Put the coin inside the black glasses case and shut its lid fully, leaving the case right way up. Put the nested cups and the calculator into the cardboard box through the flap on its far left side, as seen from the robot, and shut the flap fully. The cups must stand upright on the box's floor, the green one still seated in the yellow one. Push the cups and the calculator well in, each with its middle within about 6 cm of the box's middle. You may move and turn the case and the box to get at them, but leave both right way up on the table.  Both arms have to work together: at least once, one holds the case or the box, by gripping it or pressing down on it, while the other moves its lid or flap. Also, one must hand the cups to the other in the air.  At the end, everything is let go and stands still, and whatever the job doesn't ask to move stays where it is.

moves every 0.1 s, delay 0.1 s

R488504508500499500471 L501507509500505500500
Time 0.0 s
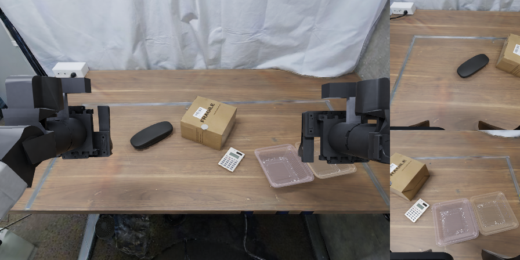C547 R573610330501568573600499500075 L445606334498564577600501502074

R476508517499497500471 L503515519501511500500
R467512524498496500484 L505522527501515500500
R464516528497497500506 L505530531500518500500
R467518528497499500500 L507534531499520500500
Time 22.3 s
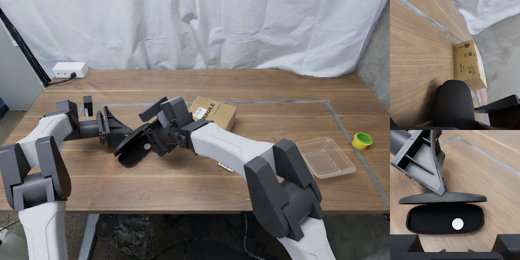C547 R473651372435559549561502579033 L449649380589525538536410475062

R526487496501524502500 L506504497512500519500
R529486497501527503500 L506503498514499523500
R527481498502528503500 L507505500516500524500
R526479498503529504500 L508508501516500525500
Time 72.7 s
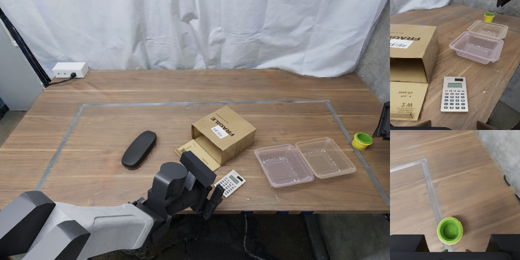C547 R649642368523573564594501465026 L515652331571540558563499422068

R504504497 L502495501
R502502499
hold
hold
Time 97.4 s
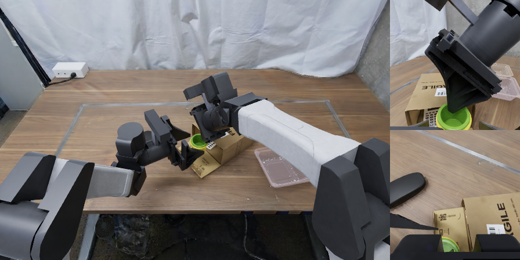C547 R511636365466574558586500551009 L504635360586507550550501414074

L504502501
hold
hold
hold
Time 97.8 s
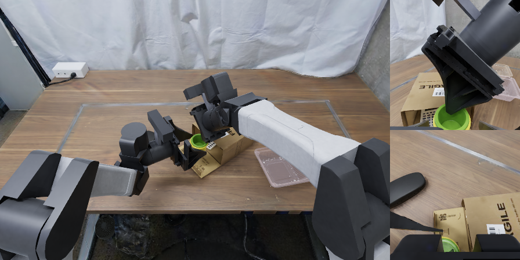C547 R511636365466574558586500551009 L505636360586507550550500413074

L499500501501500500495
L500500501501500500495
L499500501501500500492
L499499500501500500492
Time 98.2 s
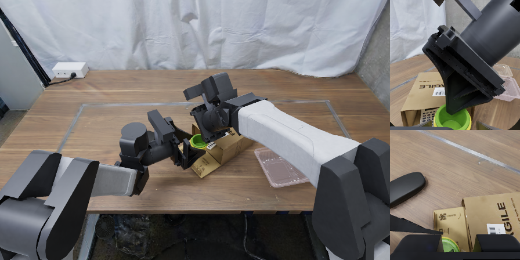C547 R511636365466575557586500551009 L505636360586507550550499413067

L500498500501500500495
L500498500501500500492
L500498500501501500492
L500498500501501500492
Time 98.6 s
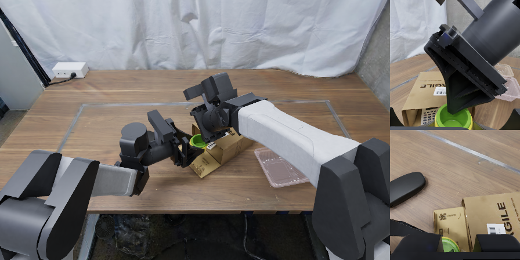C547 R511636365466575557586500551009 L505636361586507551551499414052

L500498500501501500492
L500498500501501500495
L500498500501501500492
L500498499501501500495
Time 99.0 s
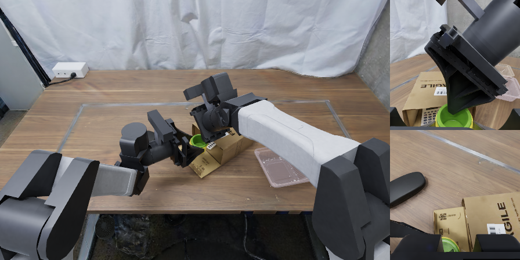C547 R511636365466575557586500551009 L505636361586507551551499414050

L501498499501501500495
L501498499501501500506
L501498499
L500498499
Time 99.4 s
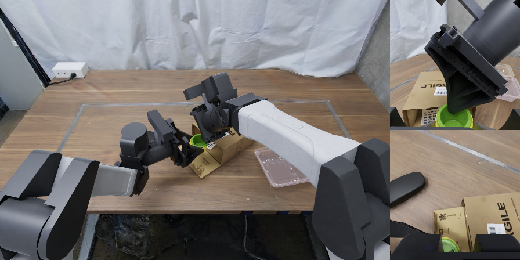C547 R511636365466575557586500551009 L505636361586507551551500414050

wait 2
L501498499
L501498499
R500500500501500500518
R500500500501500500518
R500500501500500500513
L499500502
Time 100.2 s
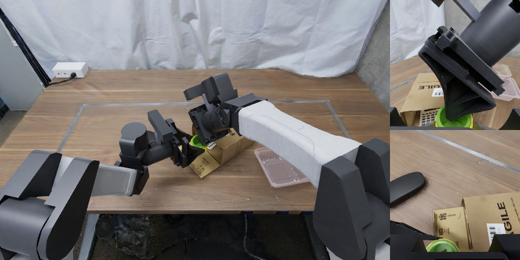C547 R511636365466574558586500551028 L506636360587507549549500413050

L498500503
L498500503
L498501503
L498500502
L499500502
R501488499
R502479497
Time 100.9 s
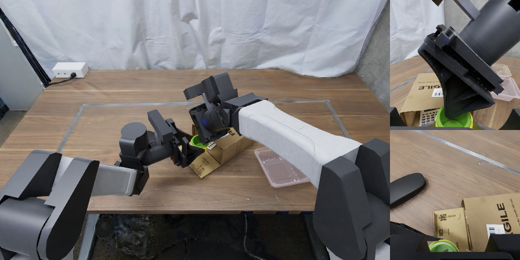C547 R511635365466574558586500551025 L506636360587507549549500413050

R506471497500501500500
R510467498501501500500
R520476507505500503500
R529485517509499506500
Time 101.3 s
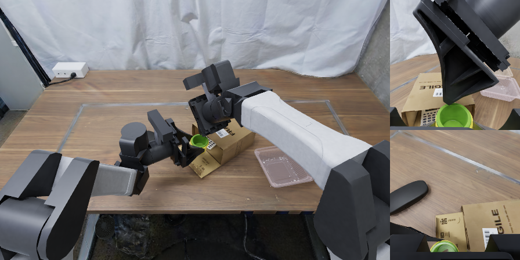C547 R511627366465572560586500551025 L505636360586507550550500413050

R530494521510499506500
R530502527512498507500 L502511501
R524504530515496508500 L503522503
R518502526515495508500 L504527504
